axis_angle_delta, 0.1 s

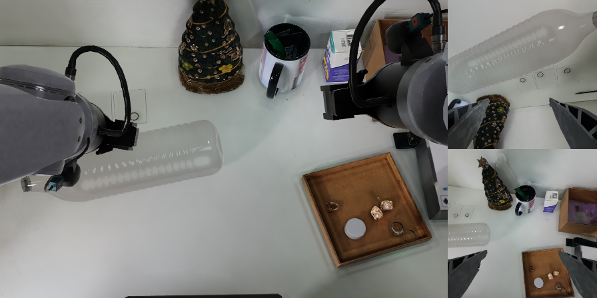R 354 -190 314, 56 11 -82, 16 -99 -2, 82. L 398 142 170, 47 -11 -87, 21 98 -1, 69. Camera 0 3 847, 47 -4 -88, -2 -100 4

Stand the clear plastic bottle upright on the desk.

left position: -2.5 5.0 -2.0; rotation: 0.46 -0.07 -0.89 25.5; gripper: 6.9
